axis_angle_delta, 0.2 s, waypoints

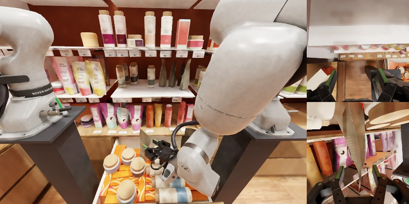R 1 4 363, 72 66 -21, -64 75 15, 68. L 137 683 956, 49 -1 -87, 1 -100 2, 91. Camera -427 -3 851, 89 -3 -46, -2 -100 1

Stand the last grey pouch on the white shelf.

right position: 0.5 1.0 -0.4; rotation: 0.09 0.55 -0.83 0.9; gripper: 6.8
left gripper: 9.1
